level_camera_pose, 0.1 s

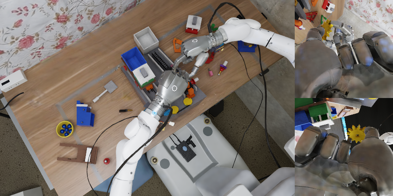R 143 907 327, -37 63 -69, 93 23 -28, 43, tips -65 -135 237, -62 -191 239, -29 -143 139, -8 -143 134, 11 -149 126. L 122 883 303, 3 75 66, 36 -62 70, 26, tips -64 149 220, -63 185 221, -33 153 124, -12 156 120, 8 161 112. Camera 1205, 0 97 24, 100 0 0
R536727332463563431593523472043t500500500i500500500m500500500r500500500l500500500 L530721326503575566536438570026t500500500i500500500m500500500r500500500l500500500

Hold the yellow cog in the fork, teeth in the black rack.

R536727332463563431593523472000t500501500i500499500 L531722327503575566535438570029
